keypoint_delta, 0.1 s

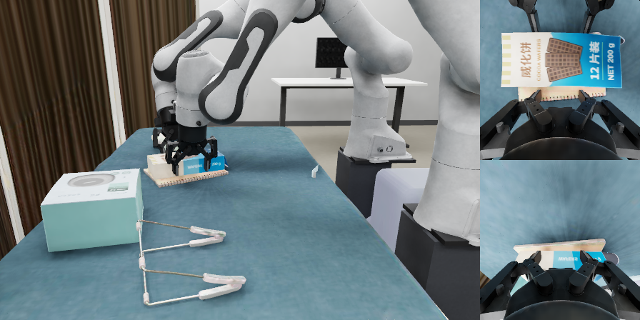R -192 329 1048, 21 86 -47, 91 1 41, 85. L -138 332 931, -10 97 22, 91 -1 42, 81. Camera 360, 0 31 95, 100 0 0

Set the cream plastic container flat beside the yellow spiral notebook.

R496499508501500500501500500 L504498493500500500500500501
